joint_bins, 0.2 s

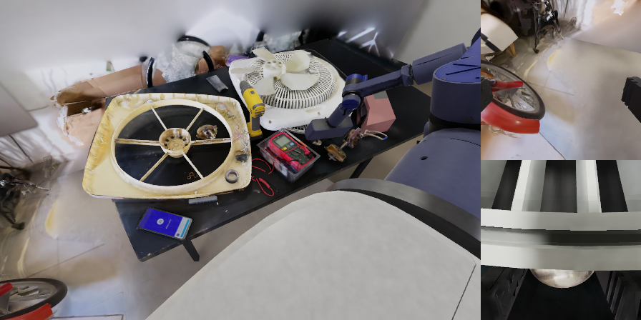R joints -28 3 -15 -96 60 37 64, 277 -737 16, 26 -18 -95, -57 -82 0, 38. L joints 73 90 -79 -83 9 44 -16, 592 417 54, 83 -2 -56, 0 -100 3, 82. Base. Head -43 53. Camera 23 -54 739, 44 -41 -80, -68 -73 0

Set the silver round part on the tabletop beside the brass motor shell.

128 128 128 128 128 127 128 0 128 128 128 128 128 128 128 255 128 128 128 128 128
